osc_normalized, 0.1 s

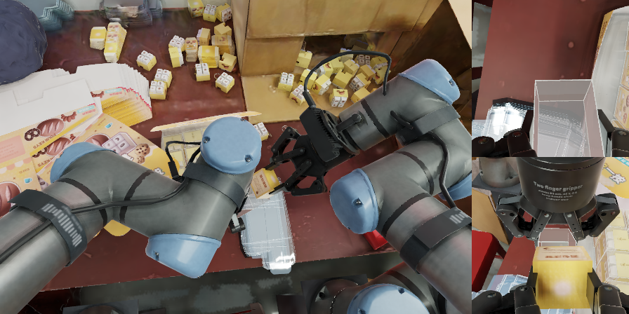R 263 -110 212, -18 71 -68, 97 25 1, 40. L 239 -19 119, 0 2 -100, 97 25 0, 52. Camera 72 3 747, 42 -9 -90, -10 -99 5

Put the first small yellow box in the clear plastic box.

[-0.006, 0.027, -0.054, 0.000, 0.000, 0.000, 0.99, 0.000, 0.000, 0.000, 0.000, 0.000, 0.000, 0.74]
